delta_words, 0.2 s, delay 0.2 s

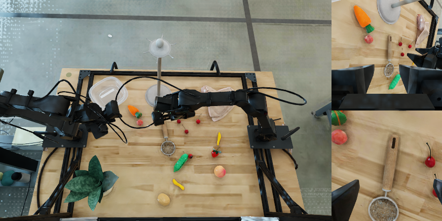R 47 922 365, -20 97 13, 94 15 31, 80. L -180 841 334, 65 73 23, 71 -68 16, 42. Camera 1052, 3 91 40, 100 -3 0

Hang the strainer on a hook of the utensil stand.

R left 14 down 52 away 2 tipnear 1 cw 6 tipright 8 L right 0 tipaway 0 open 1
